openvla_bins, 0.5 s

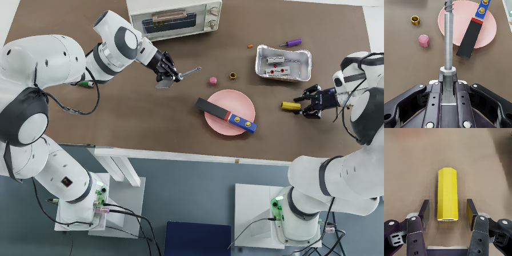R 416 -86 1238, -71 17 68, 15 -91 39, 52. L -57 -188 1156, 63 41 65, -8 88 -47, 17. Camera 1111, 2 -38 -92

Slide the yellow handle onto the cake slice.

128 127 129 128 129 128 1 128 128 128 128 128 128 0
